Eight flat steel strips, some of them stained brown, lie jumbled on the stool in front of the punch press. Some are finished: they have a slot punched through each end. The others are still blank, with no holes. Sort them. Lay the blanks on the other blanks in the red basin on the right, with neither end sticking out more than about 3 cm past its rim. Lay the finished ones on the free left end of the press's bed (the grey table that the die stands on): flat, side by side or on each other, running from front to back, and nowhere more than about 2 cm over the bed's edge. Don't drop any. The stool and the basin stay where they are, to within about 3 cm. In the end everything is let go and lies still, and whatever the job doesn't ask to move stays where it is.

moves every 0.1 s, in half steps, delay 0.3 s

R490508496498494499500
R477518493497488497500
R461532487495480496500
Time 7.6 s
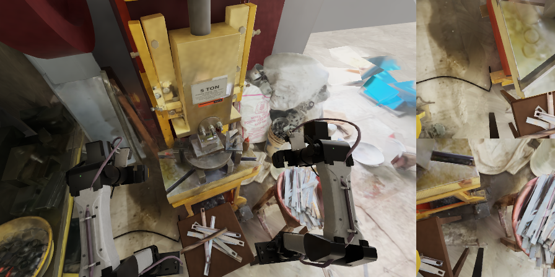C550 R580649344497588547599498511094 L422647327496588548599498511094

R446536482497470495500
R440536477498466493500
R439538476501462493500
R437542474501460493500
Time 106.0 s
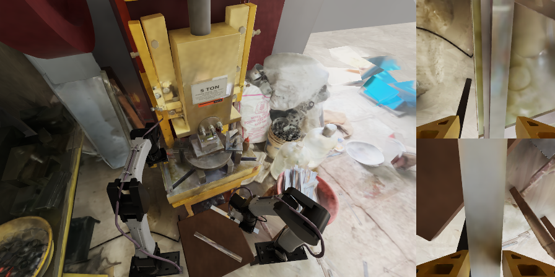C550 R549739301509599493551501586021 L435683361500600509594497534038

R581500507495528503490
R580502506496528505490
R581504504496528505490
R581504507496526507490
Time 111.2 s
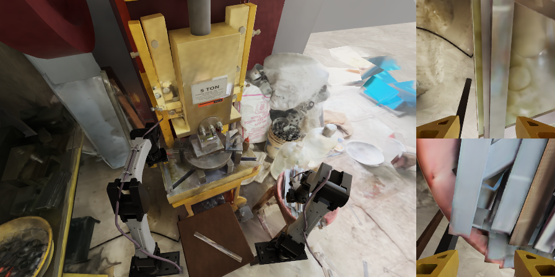C550 R618749335500600497600500492038 L435683361500600509594497534038

R410478493504478498500
R411480489504480498500
R411482486504480498500
R413482485504480498500
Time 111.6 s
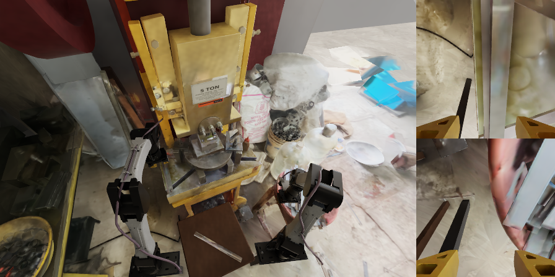C550 R604746335501600499600499505038 L435683361500600509594497534038

R414482483506480500500
R414484480507480498500
R415484476506480500500
R416486472506480500500
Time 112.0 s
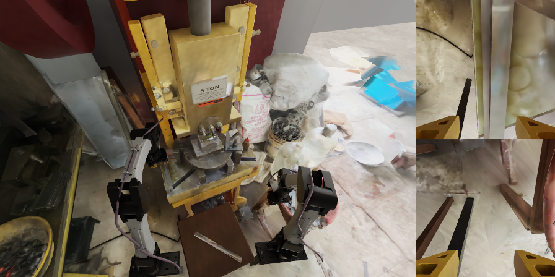C550 R590745333502600500598499518038 L435683361500600509594497534038

R417486470507480501500
R419486469507480501500
R420486464506480502516
R419486461507480504516
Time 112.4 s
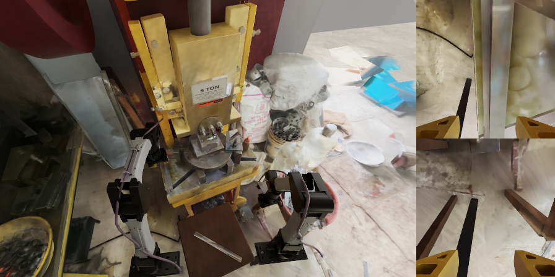C550 R576743330502600502595498531038 L435683361500600509594497534038

R424488460507480504508
R425488455507480504500
R425488453506480505500
R429488451506480505500
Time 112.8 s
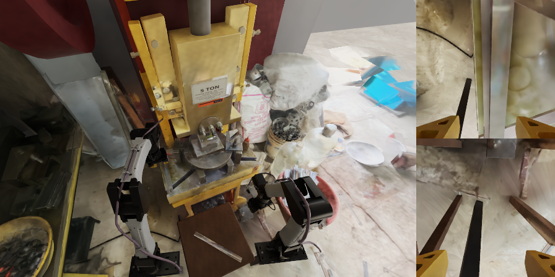C550 R562741326500600506590497543054 L435683361500600509594497534038

R430488449506480508500
R431488445506480508500
R434488445506480508500
R435488441505480510500
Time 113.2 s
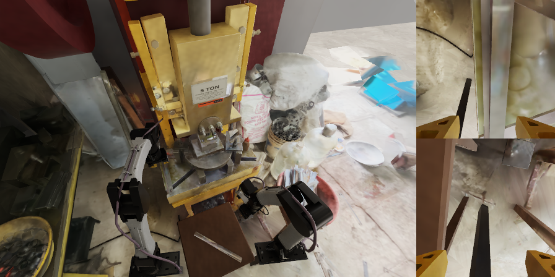C550 R549740320497600509583498556054 L435683361500600509594497534038

R436488439505480510500
R441490437502480510500
R443490437502480510500
R443488434502480510500
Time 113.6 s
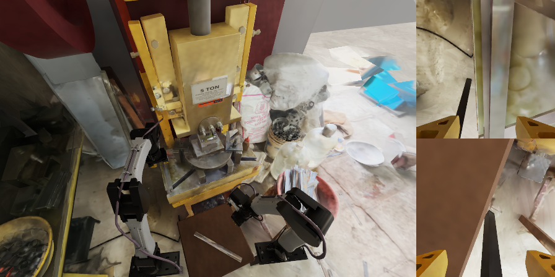C550 R537738312491599511575499567054 L435683361500600509594497534038

R443486437502480513500
R441486437502480513500
R439484436502478515500
R438484438502478515500
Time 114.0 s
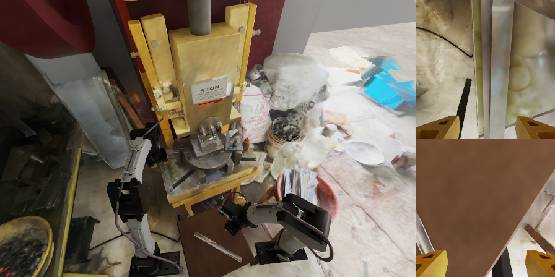C550 R527737302486598510565501576054 L435683361500600509594497534038

R435486438502478515500
R436490436501476514500
R444494440501478511500
R463498457499484507500
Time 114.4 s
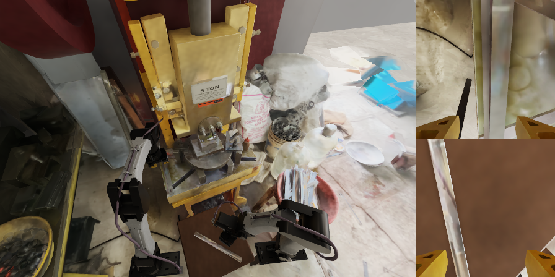C550 R518736292478597509554504584054 L435683361500600509594497534038

R476514473498492499500
R485526484500496494500
R489530485499496492500
R492524488500496494500
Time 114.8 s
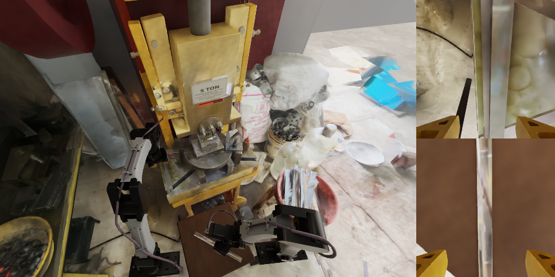C550 R510736284473596506544507589054 L435683361500600509594497534038

R488514492
R491512492500496497500
R491512492501496496500
R491512492500496494500
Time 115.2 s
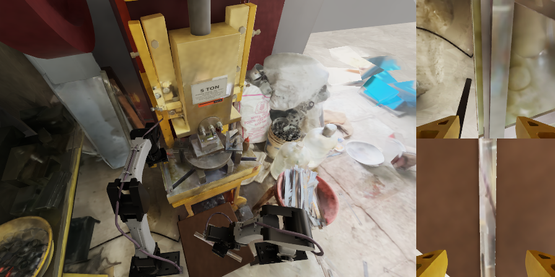C550 R509741283478597504544506590054 L435683361500600509594497534038

R494514492500496494500
R497514492500498494500
R501512493
R499506492
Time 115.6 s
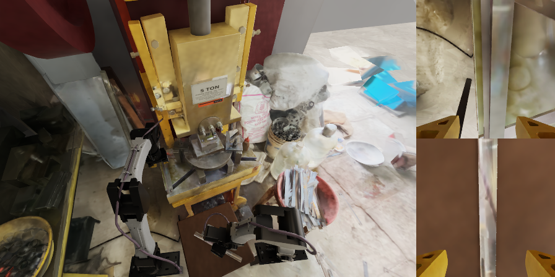C550 R509743283480598504544505590054 L435683361500600509594497534038

R497500492
R495498493
R495498493
R495498493
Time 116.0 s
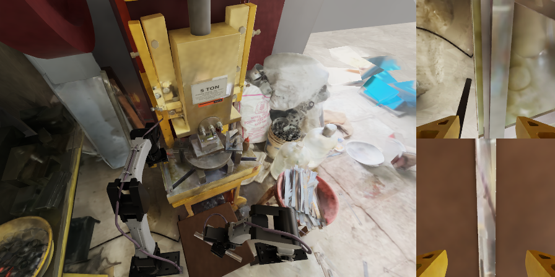C550 R509745282483598504545505589054 L435683361500600509594497534038

R495498493
R497498497
hold
hold
hold
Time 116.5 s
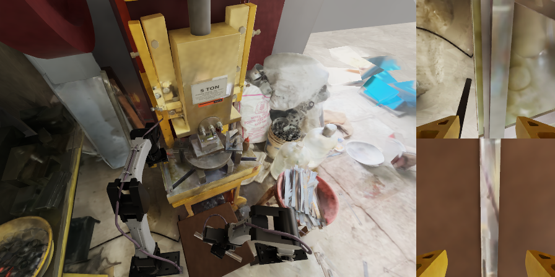C550 R508745282482598503544505590054 L435683361500600509594497534038

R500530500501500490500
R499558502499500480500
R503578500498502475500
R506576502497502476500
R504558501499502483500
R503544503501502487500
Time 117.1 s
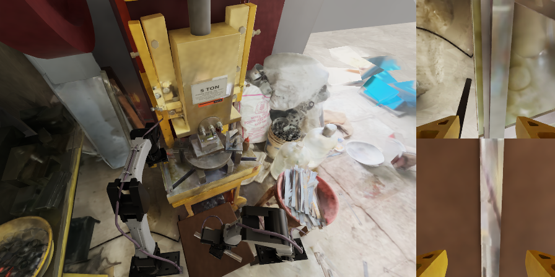C550 R508751281489599502544503590054 L435683361500600509594497534038

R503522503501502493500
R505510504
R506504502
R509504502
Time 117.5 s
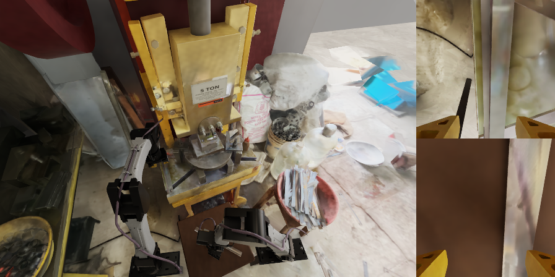C550 R508761281498600501544500590054 L435683361500600509594497534038

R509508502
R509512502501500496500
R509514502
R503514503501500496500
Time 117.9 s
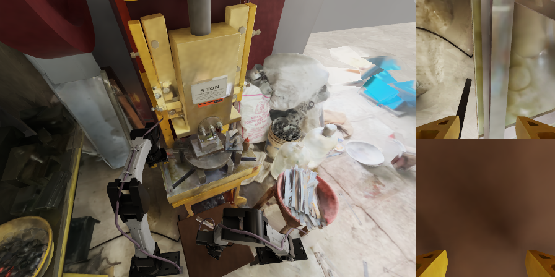C550 R507761281498600501544500590054 L435683361500600509594497534038

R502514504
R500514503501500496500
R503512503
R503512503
